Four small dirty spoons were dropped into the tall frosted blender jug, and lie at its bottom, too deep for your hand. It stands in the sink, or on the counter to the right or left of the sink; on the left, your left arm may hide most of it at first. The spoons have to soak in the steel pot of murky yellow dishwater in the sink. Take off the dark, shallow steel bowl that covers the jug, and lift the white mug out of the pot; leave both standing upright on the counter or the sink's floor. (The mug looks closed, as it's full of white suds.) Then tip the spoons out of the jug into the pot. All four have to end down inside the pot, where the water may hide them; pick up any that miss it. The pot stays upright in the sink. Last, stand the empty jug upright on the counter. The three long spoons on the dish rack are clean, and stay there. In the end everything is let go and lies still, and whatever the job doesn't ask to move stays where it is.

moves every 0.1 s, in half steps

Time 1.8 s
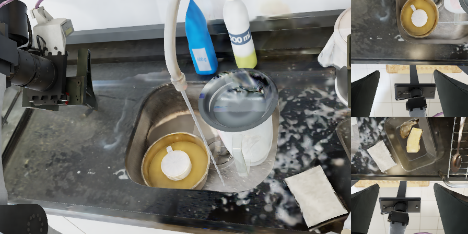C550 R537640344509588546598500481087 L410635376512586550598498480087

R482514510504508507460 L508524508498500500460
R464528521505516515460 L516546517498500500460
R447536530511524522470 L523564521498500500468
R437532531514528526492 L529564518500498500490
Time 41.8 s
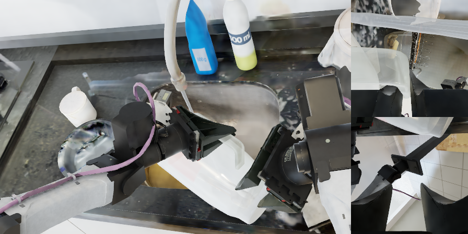C550 R478655325444575536563567461044 L476664370576532556529405514008

L483482559472474478493
L476480559473478471493
L474482557473480469493
L472494547469484470493
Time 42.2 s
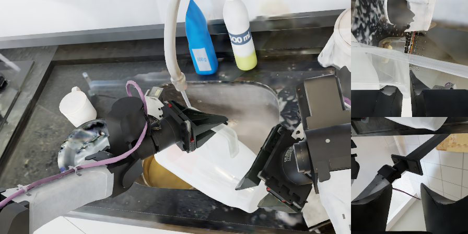C550 R478655325444575536563567461044 L472662377577528558519404520008

L470506540465486471493
L470512538463488472493
L467518536459490472493
L465520535457490473493
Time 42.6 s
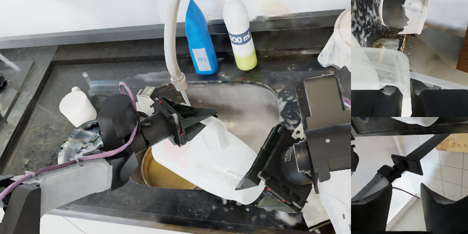C550 R478655325444575536563567461044 L466663382579523557509404526008

L465520535457490473493
L465518535458490470493
L463520537456490471493
L463520537455490473493
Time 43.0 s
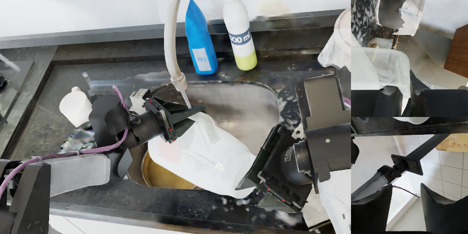C550 R478655325444575536563567461044 L460665387581520555500406534008

L468520532455490475493
L476512530462490476493
L483506526467490481493
L486512528465488483493
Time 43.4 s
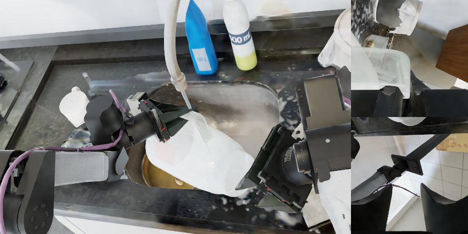C550 R478655325444575536563567461044 L456666389583517553494408539008

L486512530465488483493
L483512535465486483493
L481512535465486483493
L482508537467486483493
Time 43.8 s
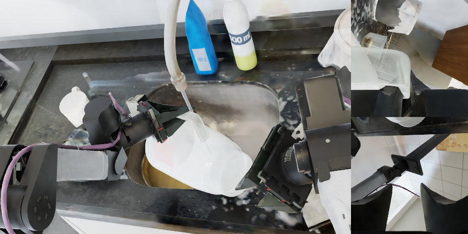C550 R478655325444575536563567461044 L454667390584516552491410543008

L484508537468486485493
L489506533470486486493
L493502530473486488493
L494502530473486490493
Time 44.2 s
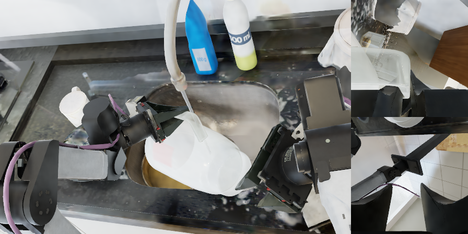C550 R478655325444575536563567461044 L453667390584516551490411545008

L493502530473486490493
L493502532473486490493
L494502530475486491493
L494500526480488492493
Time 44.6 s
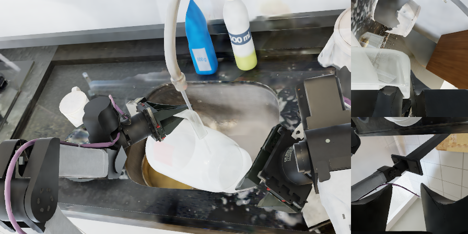C550 R478655325444575536563567461044 L453668392583518553487414549008

L496498517486490493493
L498498511488494494493
L499498504493498495493
hold
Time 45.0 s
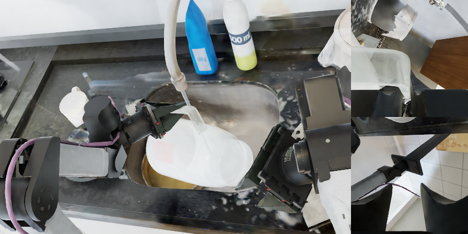C550 R478655325444575536563567461044 L452669394581519555483417553008

hold
hold
hold
hold
L496494509514502509493
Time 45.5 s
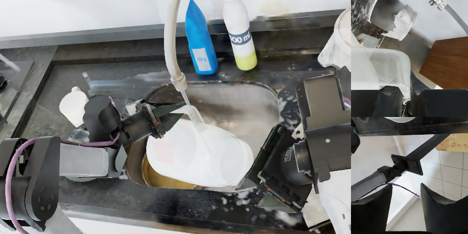C550 R478655325444575536563567461044 L452669395581519555483418554008

L492490518526502517493
L486486528539502526493
L484486530546504533493
L484486530551506536493
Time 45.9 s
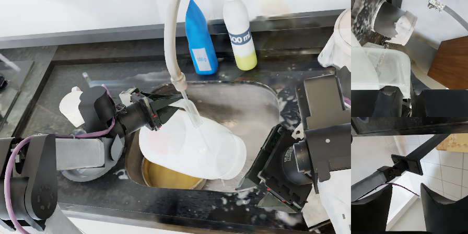C550 R478655325444575536563567461044 L450667399580520557492410543008

L484480528555506537493
L482480529558506538493
L480480529556506541493
L478478532558506540493
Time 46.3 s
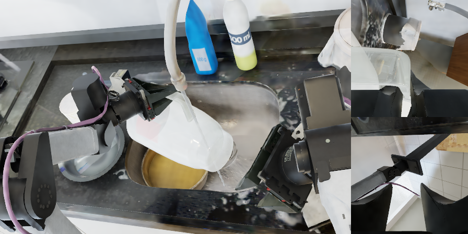C550 R478655325444575536563567461044 L447664404578521560508403524008

L479476533561506542493
L477474536561506542493
L475478536559506544493
L474478539559506544493
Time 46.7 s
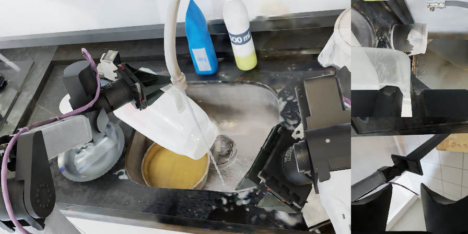C550 R478655325444575536563567461044 L445660408576520562522403504008

L472480539560504546493
L470480542560504546493
L468482542560504548493
L467482544560506548493
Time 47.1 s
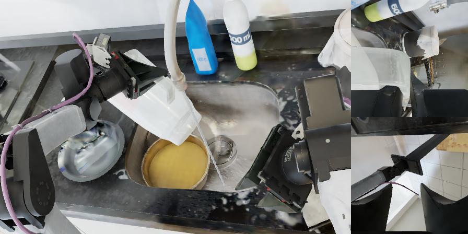C550 R478655325444575536563567461044 L441657413574520564540410481008

L467482546561506550493
L465482547561506550493
L465482547563506551493
L462486550563506551493
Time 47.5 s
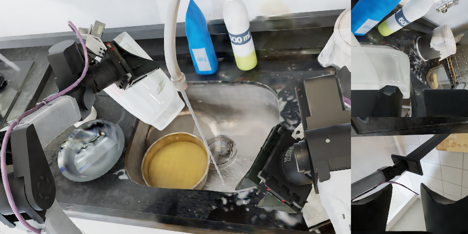C550 R478655325444575536563567461044 L438656418572519566554424463008

L460488550563506553493
L458494550562506556493
L455498553562506558493
L453508556562506558493
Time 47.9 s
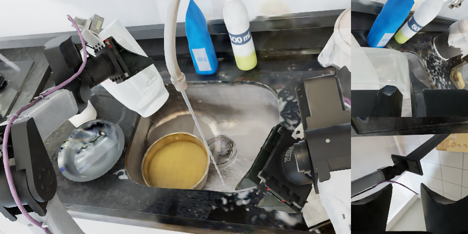C550 R478655325444575536563567461044 L433658423571520568565444449008

L450516559565508559493
L446526561563508562493
L447526563565508561493
L460508550557508551493
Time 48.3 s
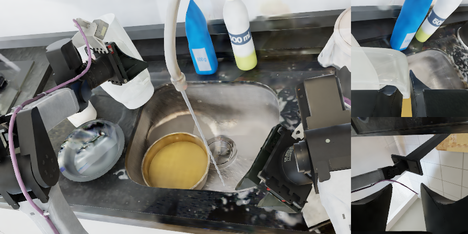C550 R478655325444575536563567461044 L428667429569521569572466439008

L465506543551508546493
L472506537546506541493
L473508537546506539493
L478508528538506532493
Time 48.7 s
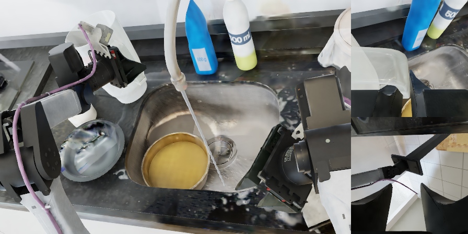C550 R478655325444575536563567461044 L425672432568521570573480435008

L482508520533504527493
L485508516528504524493
L490510510526504523493
L491514506523502521493
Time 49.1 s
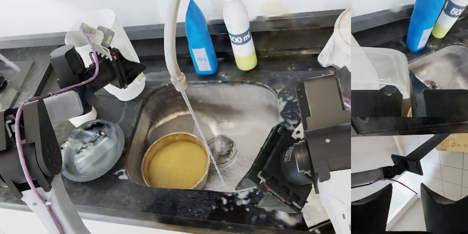C550 R478655325444575536563567461044 L424674434568519571573484434008

L491518504521502522493
L492516502519502520493
L492518500517502521493
L492522500517502521493
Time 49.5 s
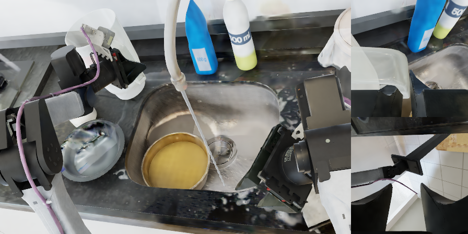C550 R478655325444575536563567461044 L424675434568518571573485433008

L492522500517502521517
L491522498517502521517
L493522495513502520514
L492530492506500517500
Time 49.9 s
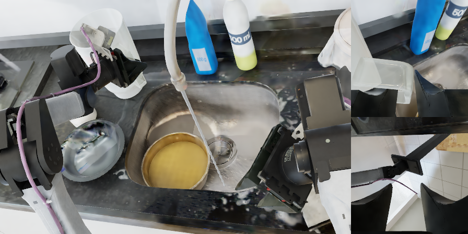C550 R478655325444575536563567461044 L424674435569516571573491432024

L492530492504500516500
L492530492503498514500
L494530491503498512500
L494524493500498510500
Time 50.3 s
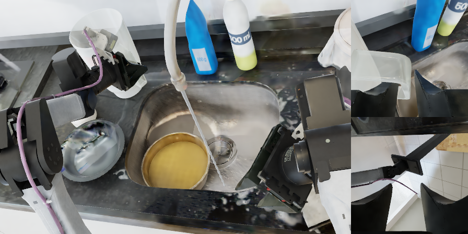C550 R478655325444575536563567461044 L424676434568518571573495432024

L497512497502500508500
L500504498
hold
hold
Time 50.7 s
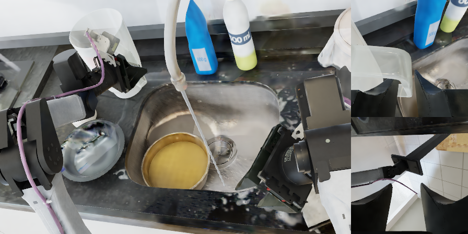C550 R478655325444575536563567461044 L423678434567519572573498432024

hold
L502498498
L504498499
L502496500
L502496500
L502496500
L502496500
L502496500
L486490483
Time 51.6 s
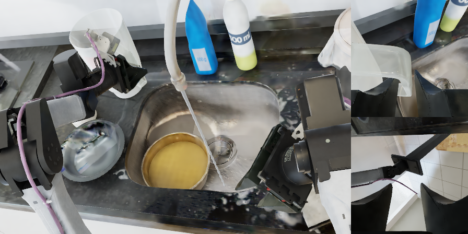C550 R478655325444575536563567461044 L423678434567520571573498432024

L470486466
L454478451
L445474447
L461478445497502507511
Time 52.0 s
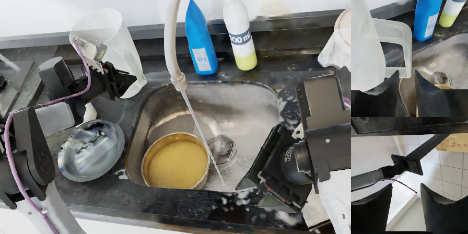C550 R478655325444575536563567461044 L416676426566521573575495434027

L479484443491504512511
L501484451486504522512
L509484459484504528506
L516480472483502535500
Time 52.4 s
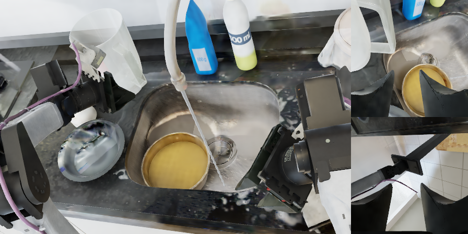C550 R478655325444575536563567461044 L416677414564540566575487435040

L524466488488504540500
L528456498493504541500
L526456498491504541500
L522462499490502539500
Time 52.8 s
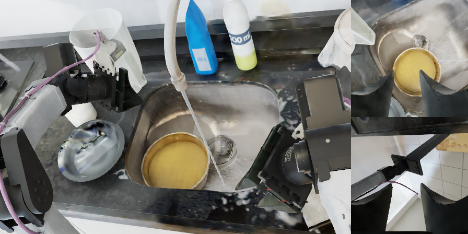C550 R478655325444575536563567461044 L423675407558561554574489434040

L517466504493502534500
L514472509494500530500
L505480515501500520500
L505488515500500516500
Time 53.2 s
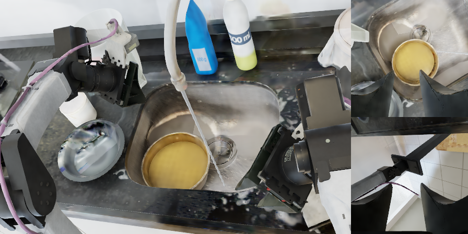C550 R478655325444575536563567461044 L426672405550571550574494433040

L507494511495500515500
L513494511495502515500
L515496513495502513500
L513502511492502512500
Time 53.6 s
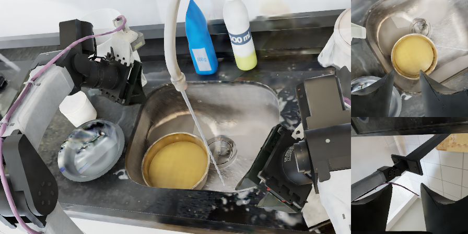C550 R478655325444575536563567461044 L428670403546576546574496433040

L513502511492502512500
L509500514496500509500
L508502517497500507500
L504504520
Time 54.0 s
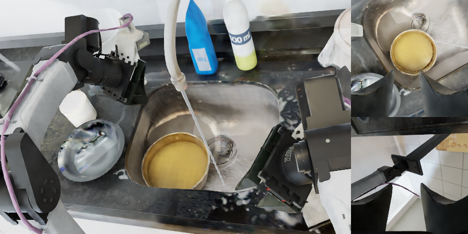C550 R478655325444575536563567461044 L429670402543579544574497433040

L504504520
L506504519
L506504517
L505504513
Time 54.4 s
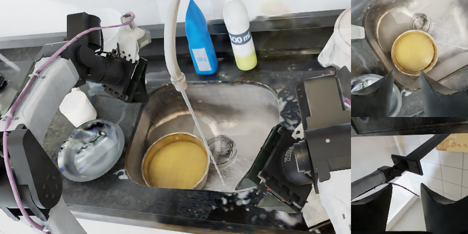C550 R478655325444575536563567461044 L429670403542580543574498433040

L504502507
L503500505
hold
hold
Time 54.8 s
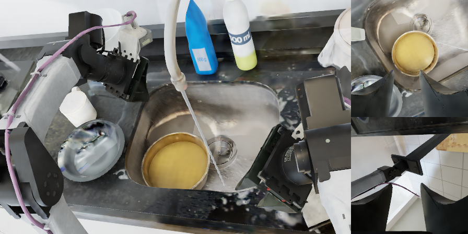C550 R478655325444575536563567461044 L429671404542580543574498433040

hold
hold
hold
hold
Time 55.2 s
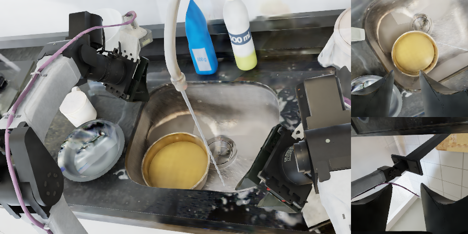C550 R478655325444575536563567461044 L429671404542580543574498433040

hold
hold
hold
hold
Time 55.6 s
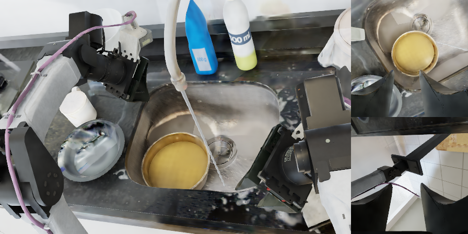C550 R478655325444575536563567461044 L429671404542580543574498433040

hold
hold
hold
hold
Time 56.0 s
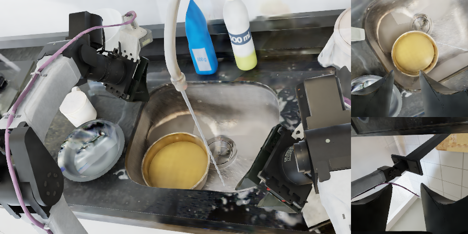C550 R478655325444575536563567461044 L429671404542580543574498433040

done
